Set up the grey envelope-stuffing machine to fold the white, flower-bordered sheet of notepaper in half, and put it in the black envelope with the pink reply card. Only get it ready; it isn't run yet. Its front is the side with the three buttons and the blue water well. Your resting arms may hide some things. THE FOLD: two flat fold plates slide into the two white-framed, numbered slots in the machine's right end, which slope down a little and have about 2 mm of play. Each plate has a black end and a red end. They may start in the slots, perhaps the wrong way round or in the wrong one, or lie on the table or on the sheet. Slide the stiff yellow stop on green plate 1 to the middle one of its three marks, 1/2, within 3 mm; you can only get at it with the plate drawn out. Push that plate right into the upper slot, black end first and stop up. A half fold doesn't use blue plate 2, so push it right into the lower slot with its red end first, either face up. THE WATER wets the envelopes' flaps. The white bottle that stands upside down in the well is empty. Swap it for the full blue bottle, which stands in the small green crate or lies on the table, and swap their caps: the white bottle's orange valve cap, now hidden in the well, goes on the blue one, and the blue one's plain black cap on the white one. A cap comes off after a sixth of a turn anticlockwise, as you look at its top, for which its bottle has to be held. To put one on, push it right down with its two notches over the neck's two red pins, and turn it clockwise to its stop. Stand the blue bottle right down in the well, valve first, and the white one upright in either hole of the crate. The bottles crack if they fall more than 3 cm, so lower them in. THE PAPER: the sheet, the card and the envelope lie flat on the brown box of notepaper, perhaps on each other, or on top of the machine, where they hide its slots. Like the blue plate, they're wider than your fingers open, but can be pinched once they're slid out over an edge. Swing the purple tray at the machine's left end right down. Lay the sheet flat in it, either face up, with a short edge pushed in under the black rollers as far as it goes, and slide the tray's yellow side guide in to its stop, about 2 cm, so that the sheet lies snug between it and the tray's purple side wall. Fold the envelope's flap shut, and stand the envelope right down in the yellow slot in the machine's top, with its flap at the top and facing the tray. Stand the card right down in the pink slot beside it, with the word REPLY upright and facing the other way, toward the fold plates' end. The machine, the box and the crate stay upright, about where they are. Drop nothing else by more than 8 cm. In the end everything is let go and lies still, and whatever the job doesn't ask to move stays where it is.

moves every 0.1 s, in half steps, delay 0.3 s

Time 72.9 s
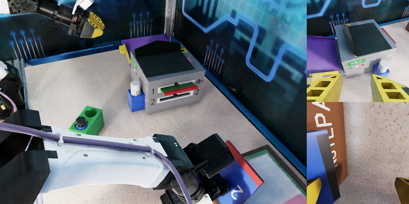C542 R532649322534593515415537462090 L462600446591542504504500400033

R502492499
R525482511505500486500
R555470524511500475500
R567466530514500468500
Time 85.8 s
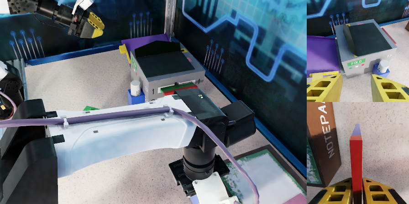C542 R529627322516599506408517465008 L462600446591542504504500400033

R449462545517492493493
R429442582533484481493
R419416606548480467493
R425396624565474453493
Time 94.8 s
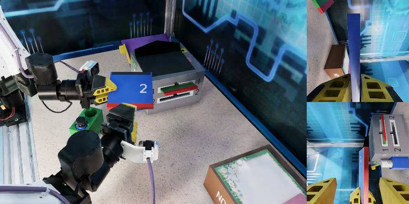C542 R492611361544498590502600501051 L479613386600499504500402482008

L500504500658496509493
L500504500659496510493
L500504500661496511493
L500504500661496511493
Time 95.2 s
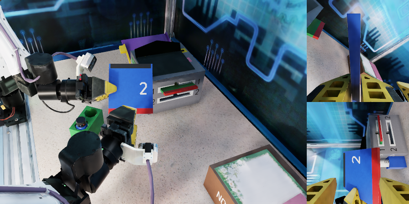C542 R492613361544500590501600500051 L479613386600499504503435424008

L500504500661496511493
L499504498661496511493
L499504498661496511493
L500504500661496511493
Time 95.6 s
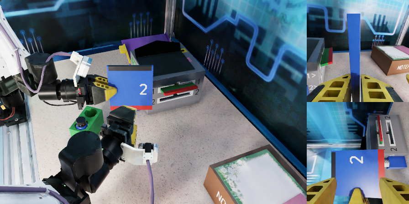C542 R492613361544500590500600500051 L479613386600499504504506400008

L500504500661496511493
L502504499661496511493
L502504499643496509493
L502504499625496508493
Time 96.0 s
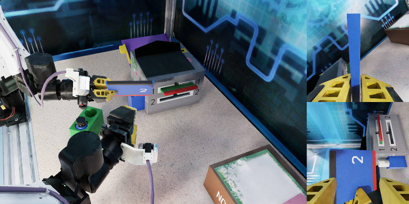C542 R492613361544500590500600500051 L479612386600499504504574433008

L502504499584498506493
L502506499551498505493
L502506499525498504493
L500506497512500503493
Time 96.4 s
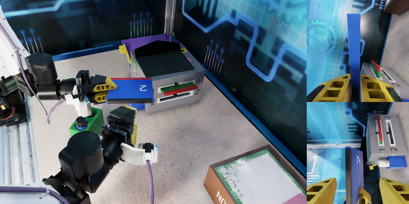C542 R492613361544500590500600500051 L479612386600499504502599489008

L502506499
L502506499
L502506499
L502506499
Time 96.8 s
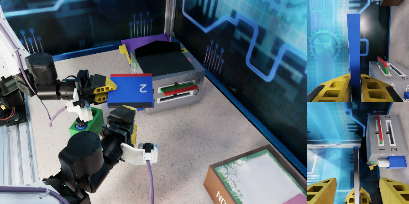C542 R492613361544500590500600500051 L479612386600499504501600500008

L502506499
L502506499
L502504499
L503504500
L502504499
L502500499
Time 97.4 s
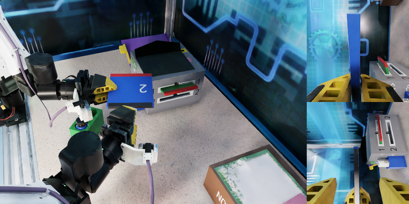C542 R492613361544500590500600500051 L479613386600499504501600500008

hold
hold
hold
hold
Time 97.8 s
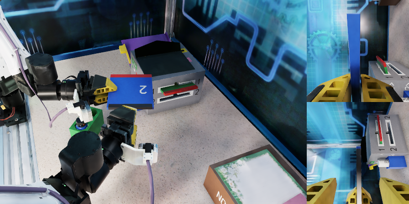C542 R492613361544500590500600500051 L479613386600500504500600501008

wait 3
R499498516
R498500534
R498496548
R506478555508502497500
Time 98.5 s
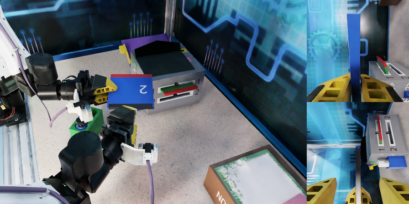C542 R492613361544501590499600500051 L479613386600500504500600501008

R513454555514504492500
R514448557517506493500
R512448541516506491500
R509448526516504491500 L498500487500506500492
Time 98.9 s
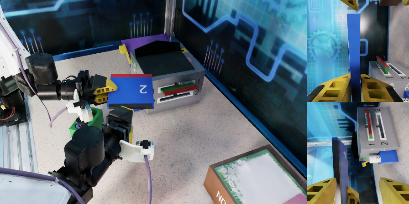C542 R490620368541507591496600494051 L479613387600500506500600500008

R506450515514502492500 L499500478500510500492
R505450514514500492500 L498500477500512500492
R503450515514500492500 L499502478500512500492
R503450515514498492500 L497502480500512500492
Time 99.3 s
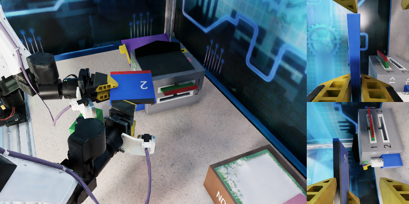C542 R491619372544506590496600495051 L479613390599500511500600500008

R501454514512498493460 L497502480502510499492
R499456516512496493460 L499502481502510499492
R497470512506496495467 L499500481502510499492
R493492508502496499487 L499500478502512499492
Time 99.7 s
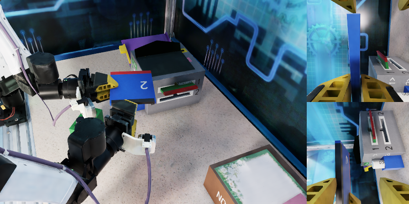C542 R492617372546503589497600498034 L479613390599500510500600500008

R493500508 L498500477502512499492
R493502508 L498500477502512499492
R493502508 L499500478502512499492
R493502508 L499500478502512499492
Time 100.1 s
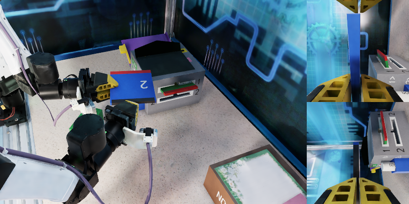C542 R493613372546499589500600502000 L479613390599500511500600500008

R493502508 L499500478502512499492
R493502508 L499500478502512499492
R493502508 L499500478502512499492
R493502508 L499500478502512499492
R493502508 L499500478502512499492
R493502508 L499502478502512499492
R493502508 L499500478502512499492
R493502508 L499500478502512499492
R493502508 L499502478502512499492
R493502508 L499500478502512499492
R493502508 L499502478502512499492
R492502506 L499502478502512499492
R493502508 L497502480502512499492
R493502508 L499500478502512499492
R493502508 L499500478502512499492
R493502508498496501540 L497502480502512499492
R492502506498496501540 L497502480502512499492
R490500507498494501540 L497502480500510500492
R494504502498496501516 L500510507
R505514494497500502508 L508508551502476503492
R507516492 L507506554501474502492
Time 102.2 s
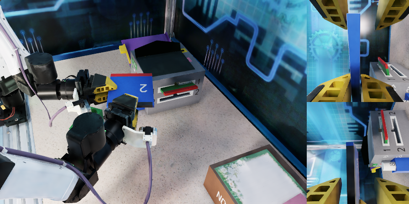C542 R491611374544498590500600503046 L478612380600499495501600499008

R507516492 L505506551501474502492
R505516494 L502506540501478502492
R505514494 L500506534501480502492
R502514493 L500506530501482502492
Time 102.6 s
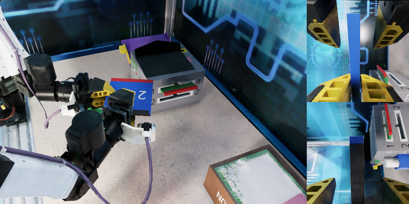C542 R490611375542497591500600503053 L478612382600499495501600499008

R497516482497498502500 L499504523501486502492
R489516471496494501500 L497504517501490502492
R483510463497490500500 L498504511
R474490462502486499500 L499504506
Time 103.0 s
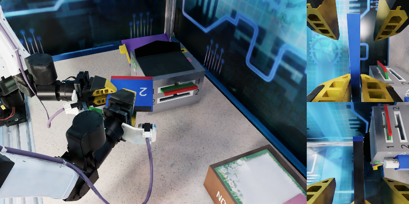C542 R491612374543498590500600502053 L479612385600499501501600500008

R475478473505488496500 L498504501
R481480487505490496500 L499504498
R486490495502494499500 L499504498
R490494497 L499504498
